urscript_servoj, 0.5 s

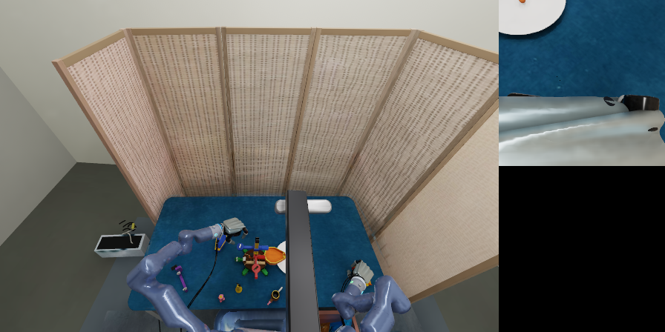R joints 37 -73 1 -111 3 97 -18, 377 -440 107, 44 37 -81, 72 -69 8, 23, tips -33 86 128, -31 131 131, -28 83 92, -42 84 79, -72 97 93. L joints -62 -53 -19 -84 -38 -28 -253, 429 157 266, -40 -24 -88, 65 -76 -9, 43, tips 18 77 126, 15 141 128, 15 85 84, 29 85 71, 58 99 87. Camera -56 73 1302, 70 4 -72, 5 -100 0
servoj([0.6515, -1.2809, 0.0171, -1.9447, 0.0453, 1.6930, -0.3064]) # right
rq_move(190) # right
set_thumb([-0.033, 0.086, 0.128]) # right
set_index([-0.031, 0.131, 0.131]) # right
set_middle([-0.028, 0.083, 0.092]) # right
set_ring([-0.042, 0.084, 0.079]) # right
set_little([-0.072, 0.097, 0.093]) # right
servoj([-1.0761, -0.9180, -0.3401, -1.4719, -0.6613, -0.4884, -4.4105]) # left
rq_move(135) # left
set_thumb([0.018, 0.077, 0.126]) # left
set_index([0.015, 0.141, 0.128]) # left
set_middle([0.015, 0.085, 0.084]) # left
set_ring([0.029, 0.085, 0.071]) # left
set_little([0.058, 0.099, 0.087]) # left

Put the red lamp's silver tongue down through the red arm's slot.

servoj([0.5371, -1.2970, -0.0876, -1.8678, -0.0682, 1.7102, -0.2507]) # right
rq_move(174) # right
set_thumb([-0.032, 0.086, 0.128]) # right
rq_move(122) # left
set_index([0.015, 0.140, 0.128]) # left
